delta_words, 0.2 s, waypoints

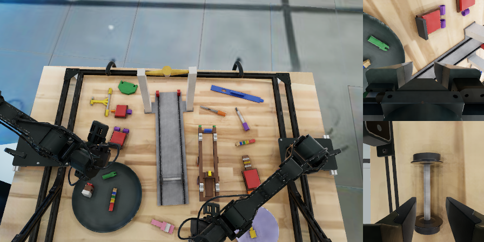R 100 980 4, -28 93 -23, 8 27 96, 29. L -244 883 280, 36 88 31, 34 -43 84, 34. Camera 1037, 2 92 40, 100 -2 0

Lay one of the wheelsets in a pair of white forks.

R near 1 tipaway 0 close 1 L left 1 away 1 tipaway 0 close 1
